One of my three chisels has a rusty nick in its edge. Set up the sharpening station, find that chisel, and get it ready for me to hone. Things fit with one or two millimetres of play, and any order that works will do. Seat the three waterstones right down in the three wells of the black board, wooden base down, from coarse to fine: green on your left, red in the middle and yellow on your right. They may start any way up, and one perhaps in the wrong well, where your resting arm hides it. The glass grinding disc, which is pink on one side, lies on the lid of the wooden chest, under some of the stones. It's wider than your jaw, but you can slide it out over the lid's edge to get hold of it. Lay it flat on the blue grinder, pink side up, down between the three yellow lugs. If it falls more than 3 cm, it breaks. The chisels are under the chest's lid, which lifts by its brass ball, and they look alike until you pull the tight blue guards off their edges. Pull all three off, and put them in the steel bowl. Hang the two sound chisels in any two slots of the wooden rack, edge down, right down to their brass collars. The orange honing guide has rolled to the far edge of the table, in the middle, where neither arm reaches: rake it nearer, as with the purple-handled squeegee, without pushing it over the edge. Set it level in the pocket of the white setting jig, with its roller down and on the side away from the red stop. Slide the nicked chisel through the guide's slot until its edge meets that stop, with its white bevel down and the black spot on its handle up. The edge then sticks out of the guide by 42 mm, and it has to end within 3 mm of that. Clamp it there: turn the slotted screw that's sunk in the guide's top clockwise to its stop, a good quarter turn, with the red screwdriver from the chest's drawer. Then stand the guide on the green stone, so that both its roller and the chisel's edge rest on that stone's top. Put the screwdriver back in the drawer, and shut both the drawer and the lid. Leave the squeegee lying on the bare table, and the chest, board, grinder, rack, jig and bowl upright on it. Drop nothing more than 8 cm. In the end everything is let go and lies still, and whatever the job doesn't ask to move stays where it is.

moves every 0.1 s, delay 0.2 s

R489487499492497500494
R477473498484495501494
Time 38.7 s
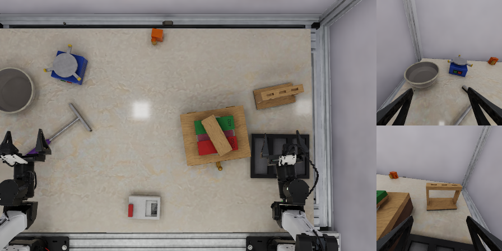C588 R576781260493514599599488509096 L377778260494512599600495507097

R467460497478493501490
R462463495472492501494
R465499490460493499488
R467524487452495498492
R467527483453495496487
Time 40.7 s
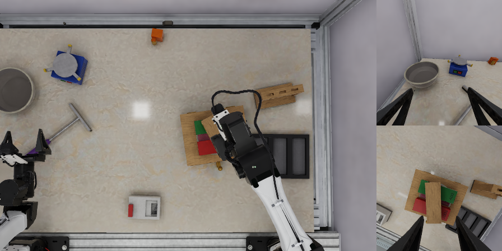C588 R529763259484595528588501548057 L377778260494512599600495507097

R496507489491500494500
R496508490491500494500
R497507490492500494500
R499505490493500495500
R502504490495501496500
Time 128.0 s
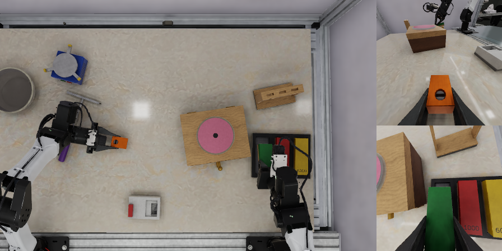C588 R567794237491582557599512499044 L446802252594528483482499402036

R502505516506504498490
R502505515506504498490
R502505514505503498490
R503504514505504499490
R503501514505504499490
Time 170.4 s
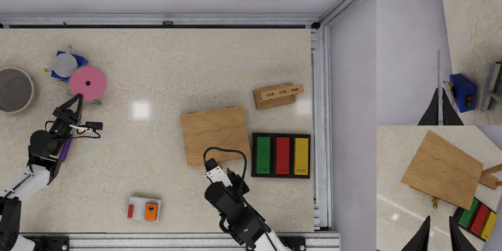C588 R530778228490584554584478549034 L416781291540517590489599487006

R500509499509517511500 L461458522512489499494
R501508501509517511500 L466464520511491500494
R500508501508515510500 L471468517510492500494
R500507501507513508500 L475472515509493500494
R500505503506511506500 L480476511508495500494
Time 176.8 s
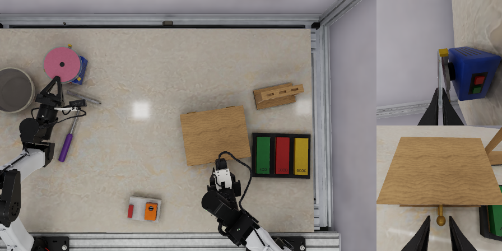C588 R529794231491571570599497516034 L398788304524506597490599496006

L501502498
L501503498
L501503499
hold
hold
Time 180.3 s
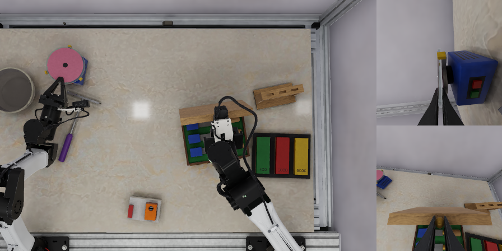C588 R523748274488556582599498516015 L401788304524504597494600497006

R491505546 L504521497493502498494
R491508546 L504522497493502497494
R492510541500500501490 L503522497493501497494
R492514539 L501522498493501497494
R492517538 L500523498493501497494
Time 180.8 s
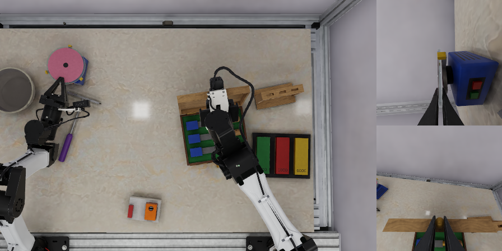C588 R520750292488556582599498516015 L401789304524502597496600499006

R493517535 L499523498492500497494
R493518532 L498523498492500497494
R494517525 L497523498491500498494
R495515521 L497523498492500498494
R495514517 L496523499492499499494
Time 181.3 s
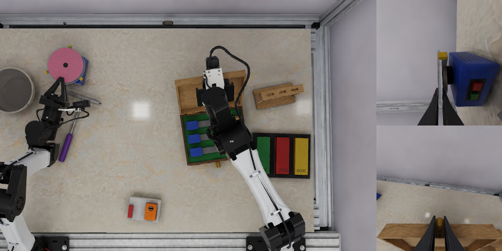C588 R518755305488555583599498516015 L401789304524500597498600500006

R496511513 L496522499492499499494
R497510511500501501490 L495522499491499499494
R497509510 L495522499491499499494
R497509509 L494522499491499499494
R497510510 L494522499491499499494
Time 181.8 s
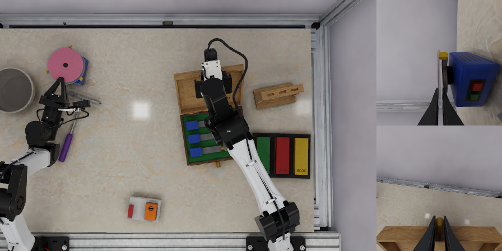C588 R517759310488555583599498516015 L401789304524500597499600501006

R497510510 L493522499491499499494
R497509508 L493521499491498499494
R497507506 L493521499491498499494
R497505504 L493521499491498499494
R498504503 L493521499492499500494
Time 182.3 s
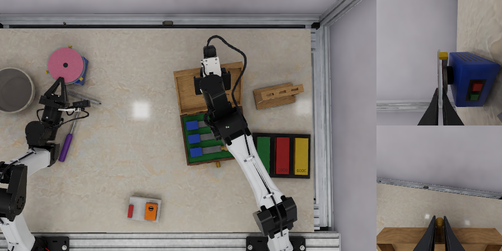C588 R517761312488554583599498516015 L401789304524500597499600501006

R498504502 L493521499492498500494
R498503502 L493521499492498500494
R498503502 L493521499492498500494
R498503501 L493522499491498500494
R498502500 L493521499492498500494
R498500499 L493521499492498500494
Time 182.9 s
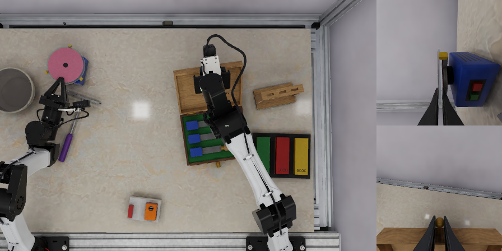C588 R517762313488555583599498516015 L401789304524500597499600500006

R498500499 L493521499492498500494
L493521499492498500494
L493522499492498500494
L493522499491498500494
R500500500500501501521 L493521499492498500494
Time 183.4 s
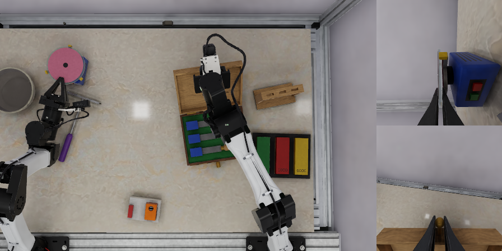C588 R517762313488555583599498516015 L401789304524500597499600500006

R501500500500501501521 L493521499492498500494
R501500500500501500520 L493521499492498500494
L493521499492498500494
R501500499501499497500 L493521499491499500494
R501500500501499497500 L493522499491498500494
R501500500501499497500 L493522499491498500494
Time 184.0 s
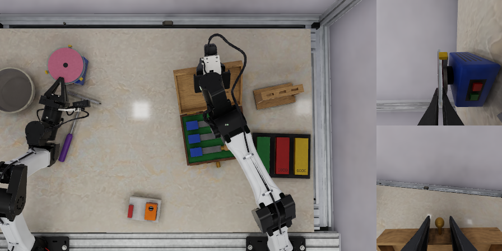C588 R517762314488555583599501514035 L401789304524500597499600500006

R503493487500499498500 L496513499495499500494
R505485474 L499504500498500500494
R506482468499499499500 L500501500500500500494
R508485462494501502500 L499501500500500500514
R506487462491504507500 L499501500500500500506
R507494463488507512500 L498502496499500500507
R508497463486508515500 L495506492
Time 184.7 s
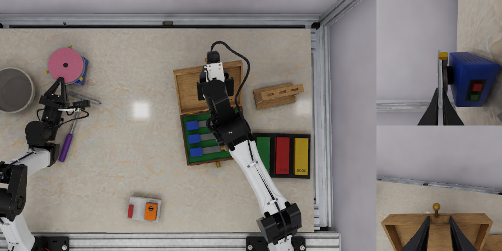C588 R520761306489558580599500513035 L401787304524498597499600502015

R508499464484510517500 L491505479498499500509
R508501465484510518500 L487505466498499500508
R510501467484511517500 L483485462501498500508
R510502468484511516500 L480470463
R510499473487510514500 L480461472503497499500
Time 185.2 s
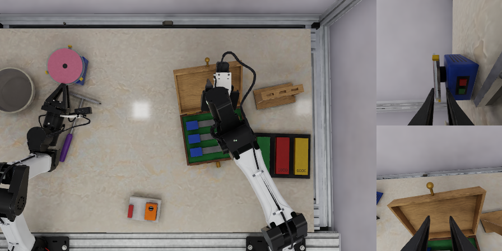C588 R522764296488570570599516501035 L402793296527503596499600497021

R512499473487512514500 L490448478504499495500
R513500471486513514500 L500450479501502491500
R513500469484514515500 L513465477494505486500
R514501468483515516500 L522475476489507483500
R515502467483516516500 L529484476485509481506
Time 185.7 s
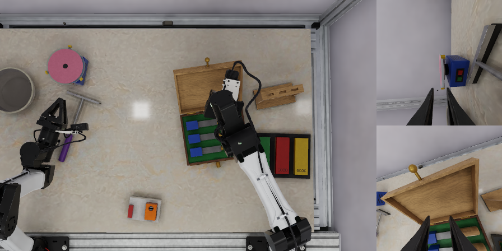C588 R526768288487579560595527484035 L403784284532507595503600492023

R515503467482517515500 L529490476482509481506
R513503466482517514500 L528490476481508481507
R512502467482518514500 L528490476480507482500
R512503466482518514500 L529491475479506482500
R513502466482518513500 L529492475478506483500
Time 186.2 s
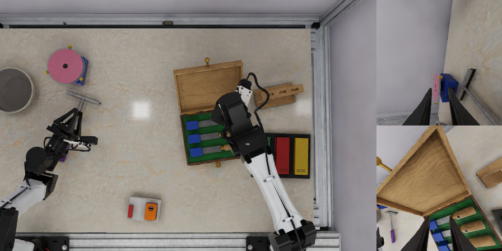C588 R530772280485588546585535461035 L420783275549519585518593469031

R513502466482519513500 L528493475477505484505
R512502466482519512500 L528491477476504485505
R512503466482519511500 L529487479476504485505
R512503466481519511500 L531483482477503485500
R509499472486515509500 L519481491484500488500
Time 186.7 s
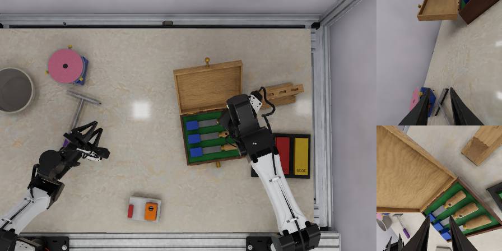C588 R535776272483593532571534438035 L435785263563535570526575439036

R509499472486515508500 L519483490484500489500
R508499471485516508500 L521482488482500490500
R506497474488513507500 L516479493487499491500
R508499473486514507500 L521475491486500491506
R509500471485515507500 L522476490484499491506
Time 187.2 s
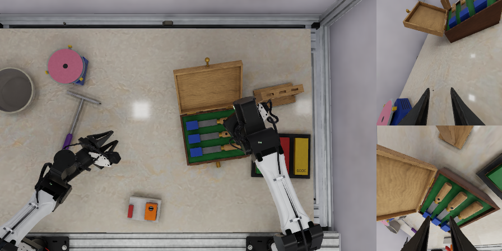C588 R538779266481596520556528422035 L448787255571545555527554420037

R508498474487513506500 L517477494487499492500
R509499473486514507500 L522477491485499492500
R508499471485516507500 L523480490482499492500
R507497474487513506500 L518481494486498494500
R507497473487514506500 L521482492485498494505
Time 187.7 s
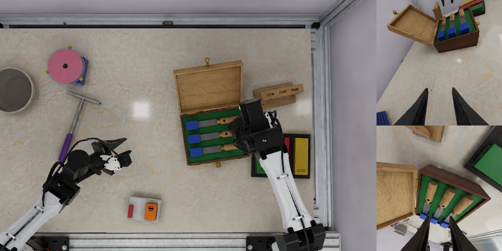C588 R541782261478597511543520412035 L458785249575551542527535410042

R506497474487513505500 L517489493484498496505
R506498473487513505500 L518491493483498497500
R504496477489510504500 L511491498488497497500
R504495479490510504500 L508491500490497497500
R503494480491509504500 L506491502492496498500
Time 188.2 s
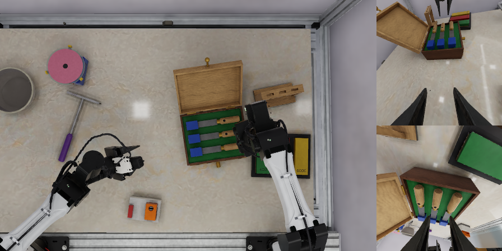C588 R543784256476597503530511405035 L468783242578555529525516404047

R504495480491509504500 L508489503493497498500
R504495480491508504500 L508487504494497497500
R503494480492507504500 L506487505495497497500
R502493481493506503500 L504488506495497497500
R502493481493506503500 L505487506496497498500
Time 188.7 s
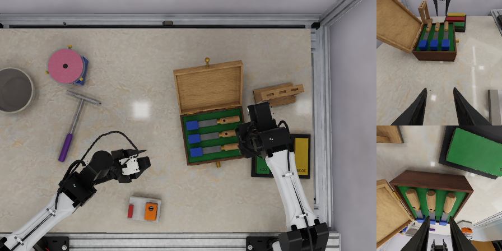C588 R544785254474597500523506403035 L472784239578559523525505403047

R502493482493506503500 L505486506497498498500
R503493482493505503500 L504486507498497497500
R503493483494504503500 L501487509499497497500
R502493484495503503500 L498488510500497497500
R501492484495503502500 L497488511501497498500
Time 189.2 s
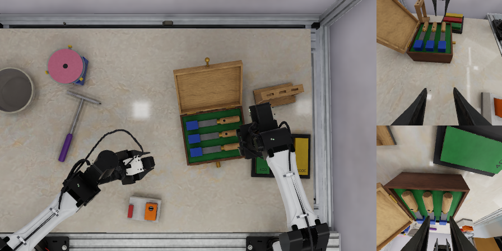C588 R545785253473596498519503402035 L474784237578560519525499403047

R500492485495503502500 L498486512502497497500
R501491486496503502500 L498485512503497497500
R500492487496502502500 L498486512503497497500
R501495491497501502500 L498489509503498498500
R500499495 L498491508503498498500
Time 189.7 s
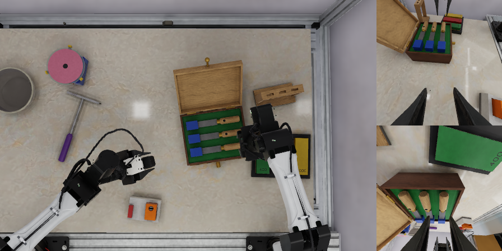C588 R545784250472596496517501401035 L475783238578560519525497403047

R500502498 L497492507503498498500
R500503500 L498493505
R500503501 L499493503
R500502502 L500494501
R500503501 L500495501
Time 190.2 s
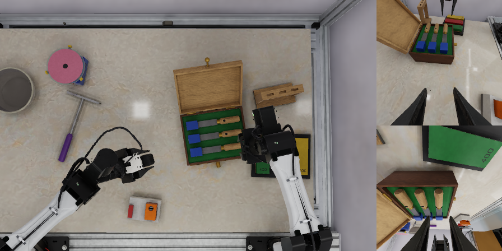C588 R545783249471595495516499401035 L474782239578559520526498404047

R500502501 L499497500
R500502501
R500502502 L498504499
R500502502 L498505499
R500502502 L498506499
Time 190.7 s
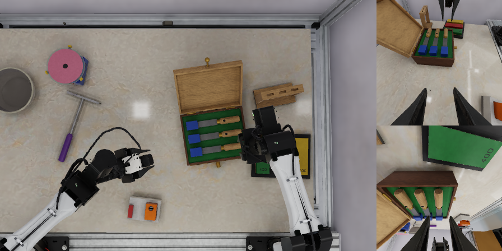C588 R545783248471595495516499401035 L475780240579557522526500404047

R500502502 L498506499
R500502502 L498505499
R500502502 L499504499
R500501501 L500503499
L500502499
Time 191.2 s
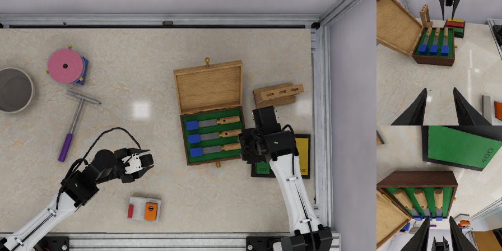C588 R545783248471595494516499401035 L474781240579557522527500404047

L500502499
L500502499
R497509501
R494517500
R493523499
R494518499
R493515502
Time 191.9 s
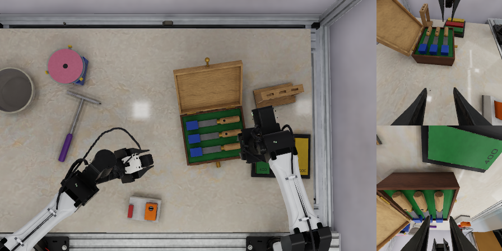C588 R545787248471595494516499401035 L474781240579558522527500404047

R491513502
R491514500
R491514498
R491512498
R492511498
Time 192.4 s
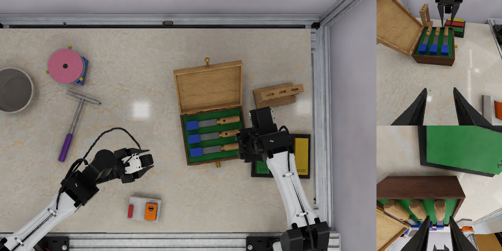C588 R544792249471595495516500401035 L474781240579558522527500404047

R492511498
R492510497
R493508497
R493505497
R494503497
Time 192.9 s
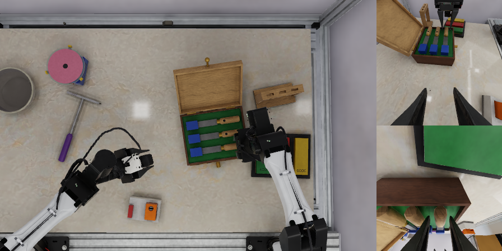C588 R543795249471595495516500401035 L474781240579558522527500404047

R495503497
R495503496
R495503496
R496503496
R498502498
hold
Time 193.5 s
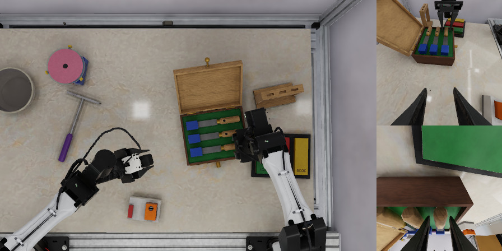C588 R542795248471595495516500401035 L474781240579558522527500404047

hold
hold
hold
R501499500500501499464
R501500500500501499464
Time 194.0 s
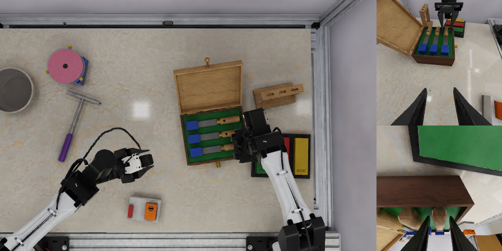C588 R542796248471595495516499401035 L474781240579558522527500404047

R500499500500500500480
R500499500500500500481
R500499500500500500481
R500499500500500500481
R498481500
R497463500
R483458501500497501490
R469460501500495501490
